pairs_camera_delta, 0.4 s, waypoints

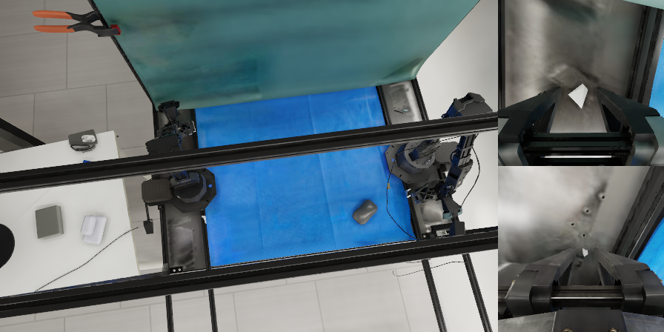R 715 122 1403, -12 29 95, -91 34 -22, 18. L -310 -153 1476, -9 -8 99, 97 -25 7, 42. Camera 1396, 0 -27 -96

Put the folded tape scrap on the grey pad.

R: grip=+1 | L: position x=+0 y=+3 z=+1 rotation rx=-0.4 ry=+0.1 rz=-0.8 grip=-18
